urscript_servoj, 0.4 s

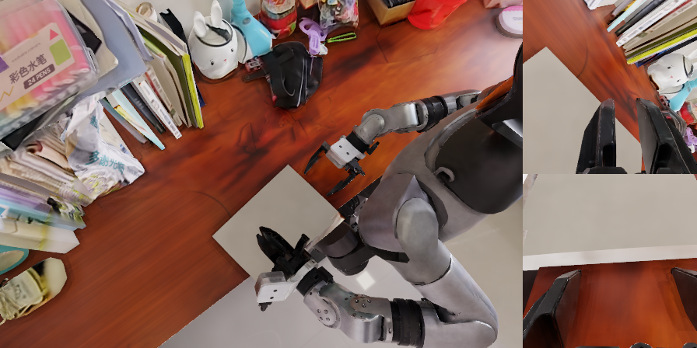R joints -24 -23 58 -18 7 34 33, 126 89 16, -8 82 -57, 100 9 -1, 67. L joints 59 -3 44 -39 -81 32 -26, 94 271 107, 95 12 -28, 30 -58 76, 15. Camera 34 315 701, 25 -18 -95, -59 -81 0
servoj([-0.4129, -0.4078, 1.0060, -0.3143, 0.1238, 0.5904, 0.5837]) # right
rq_move(46) # right
servoj([1.0279, -0.0593, 0.7637, -0.6783, -1.4151, 0.5565, -0.4538]) # left
rq_move(207) # left

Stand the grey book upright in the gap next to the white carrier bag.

servoj([-0.4186, -0.4606, 0.9575, -0.4328, 0.1592, 0.6688, 0.6104]) # right
rq_move(48) # right
servoj([1.1101, -0.0761, 0.7778, -0.6238, -1.4827, 0.6002, -0.5114]) # left
rq_move(210) # left
